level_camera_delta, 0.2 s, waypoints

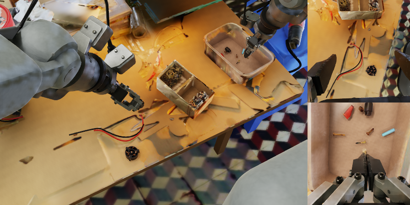R 290 794 688, -13 98 14, 74 0 67, 5. L -56 619 421, 32 88 34, 73 0 -69, 79. Camera 845, 0 84 54, 100 0 0

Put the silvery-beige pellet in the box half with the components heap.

R499485497499500500495 L500501500500500500501
